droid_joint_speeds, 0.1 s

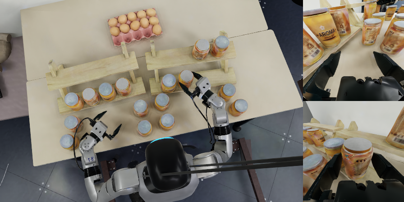R joints -22 -35 -13 -8 29 30 36, 363 -165 123, 80 57 -17, 58 -81 0, 63. L joints 1 39 12 -8 -22 3 -53, 257 176 57, 63 -72 -29, -77 -63 -10, 82. Camera 12 48 1270, 24 -4 -97, -17 -99 0

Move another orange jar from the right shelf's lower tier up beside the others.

[-0.45, -0.36, -0.36, -0.44, 0.52, 1.03, -0.26, 0.73, 0.00, 0.00, 0.00, 0.00, 0.00, 0.00, 0.00, 0.00]
